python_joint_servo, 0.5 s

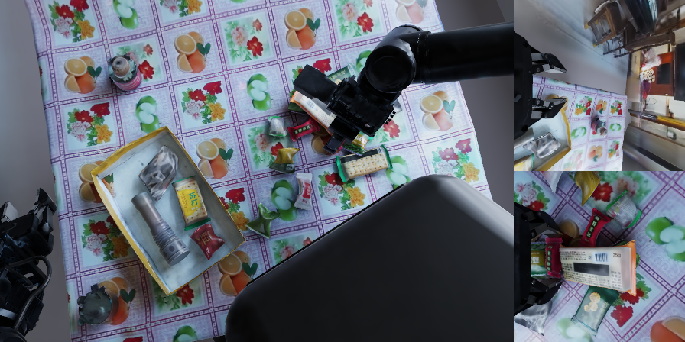R joints -43 -54 82 -97 -104 54 -45, 292 -260 6, 2 -5 -100, 39 -92 6, 78. L joints 16 42 8 -125 56 54 17, 434 324 176, 74 -10 -67, -13 -99 0, 50. Camera 159 36 890, 17 -10 -98, -51 -86 0
right.servo_j([-0.747, -0.936, 1.423, -1.696, -1.815, 0.934, -0.791])
right.gripper.move(0.078)
left.servo_j([0.277, 0.741, 0.133, -2.182, 0.982, 0.950, 0.305])
left.gripper.move(0.050)

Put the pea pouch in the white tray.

right.servo_j([-0.748, -0.938, 1.423, -1.698, -1.815, 0.934, -0.791])
right.gripper.move(0.069)
left.gripper.move(0.051)
